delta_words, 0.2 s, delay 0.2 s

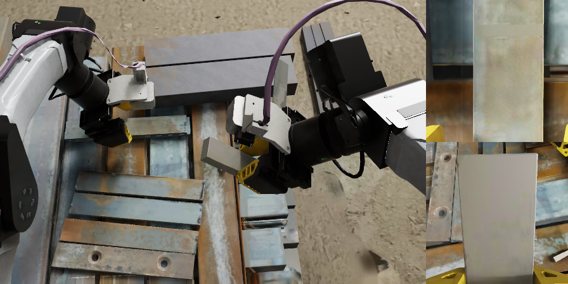R 45 550 285, -73 68 7, 10 2 99, 32. L -163 707 455, 42 91 2, 8 -1 -100, 65. Camera 735, 0 86 50, 100 0 0

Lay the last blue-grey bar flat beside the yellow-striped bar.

R right 0 tipaway 0 close 32 L left 1 down 7 near 1 cw 1 open 1
